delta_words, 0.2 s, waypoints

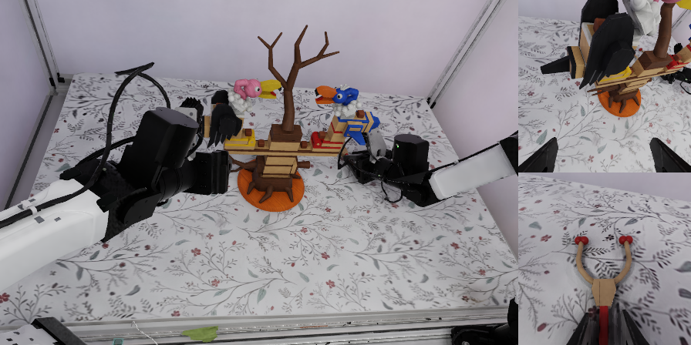R 358 682 644, -43 50 75, 87 0 50, 30. L -20 493 416, 38 56 73, 92 -30 -25, 85. Camera 699, 12 77 63, 99 -15 0

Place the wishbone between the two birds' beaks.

R left 1 down 1 near 1 cw 1 tipright 1 close 5 L right 0 tipaway 0 close 1
